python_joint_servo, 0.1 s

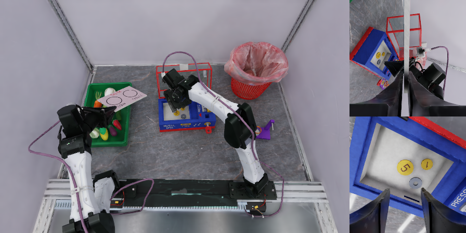R joints 43 125 114 -56 5 11, 361 21 117, 34 21 -92, 51 -86 -1, 45. L joints 21 43 47 -33 30 -74, 263 279 268, 88 -22 -42, 40 -11 91, 6. Camera -159 7 949, 49 3 -87, 1 -100 -3
right.servo_j([0.747, 2.179, 1.998, -0.977, 0.086, 0.193])
right.gripper.move(0.045)
left.servo_j([0.362, 0.752, 0.824, -0.573, 0.520, -1.283])
left.gripper.move(0.006)

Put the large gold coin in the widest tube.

right.servo_j([0.754, 2.195, 1.955, -0.872, 0.109, 0.198])
left.gripper.move(0.000)
